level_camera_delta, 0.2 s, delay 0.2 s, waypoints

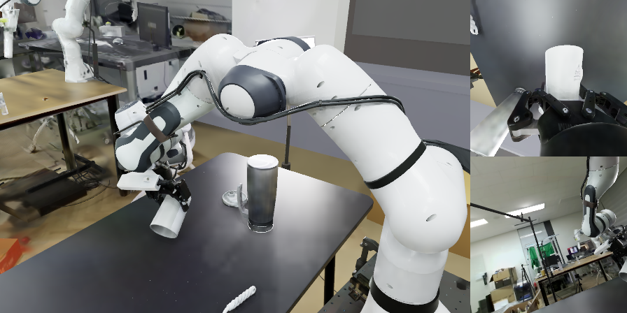R -179 655 1012, 29 95 7, -86 23 46, 79. Camera 757, 0 43 90, 100 0 0

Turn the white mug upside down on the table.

R528478506531513476460
